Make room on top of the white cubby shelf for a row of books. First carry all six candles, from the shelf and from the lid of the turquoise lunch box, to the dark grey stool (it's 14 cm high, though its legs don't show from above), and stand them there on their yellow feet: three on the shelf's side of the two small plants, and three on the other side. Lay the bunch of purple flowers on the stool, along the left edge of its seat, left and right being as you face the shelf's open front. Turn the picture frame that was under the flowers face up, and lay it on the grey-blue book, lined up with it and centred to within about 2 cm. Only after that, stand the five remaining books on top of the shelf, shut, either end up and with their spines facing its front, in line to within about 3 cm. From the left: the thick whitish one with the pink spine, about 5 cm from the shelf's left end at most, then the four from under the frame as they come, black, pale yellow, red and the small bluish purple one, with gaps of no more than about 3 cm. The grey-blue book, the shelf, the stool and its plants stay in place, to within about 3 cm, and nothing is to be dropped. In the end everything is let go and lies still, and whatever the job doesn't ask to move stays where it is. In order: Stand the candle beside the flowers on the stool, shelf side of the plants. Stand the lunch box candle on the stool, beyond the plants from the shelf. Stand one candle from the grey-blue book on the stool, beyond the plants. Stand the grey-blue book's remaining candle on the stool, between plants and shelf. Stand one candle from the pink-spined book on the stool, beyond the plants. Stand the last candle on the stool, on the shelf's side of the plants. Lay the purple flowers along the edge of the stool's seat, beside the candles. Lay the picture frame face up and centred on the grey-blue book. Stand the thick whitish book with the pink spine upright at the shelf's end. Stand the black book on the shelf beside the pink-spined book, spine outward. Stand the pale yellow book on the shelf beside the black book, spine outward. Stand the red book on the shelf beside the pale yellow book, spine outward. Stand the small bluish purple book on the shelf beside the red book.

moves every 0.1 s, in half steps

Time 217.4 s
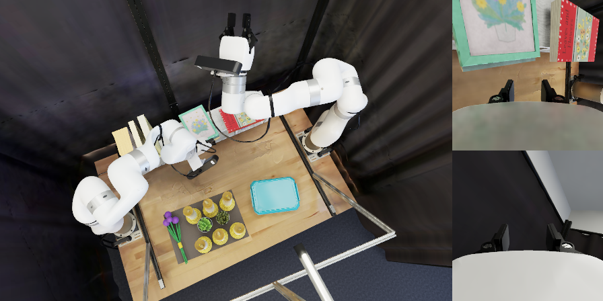C571 R509671420507433574424544547049e609726379 L480815364549577541573438529038e391730290

L573538505511494472500e518506505
L568536503510494474500e518508505
L558534505509490476500e519508505
L550530509511488476500e519508505
L541526510511488476500e518508505
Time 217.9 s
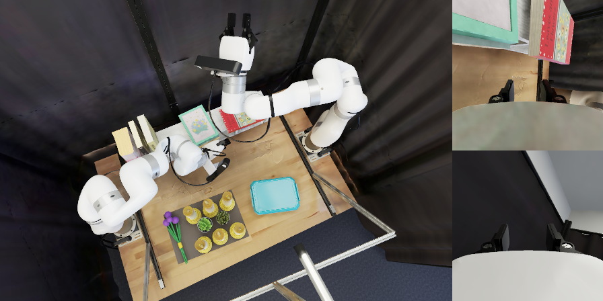C571 R509671420507433574424544547049e609726379 L500822368564553556548416525038e397732291

L534524507511488476500e517508507
L525522508511488476500e517508507
L517520507511488478500e518508505
L508516507510486480500e515508506
L502514507511486483500e513508505
